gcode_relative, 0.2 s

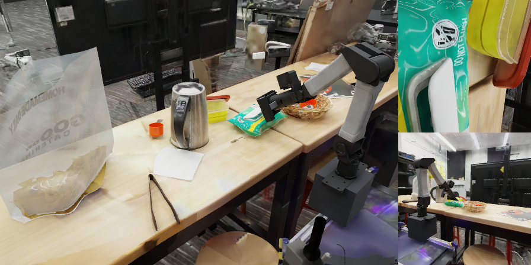R 411 -71 83, 83 6 -56, 56 5 83, 42. Camera -287 938 679, 63 -58 -52, -68 -73 0

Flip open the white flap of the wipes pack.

G91 G1 X14.4 Y0.8 Z9.6 A0.1 B-1.0 C0.4 S42.2
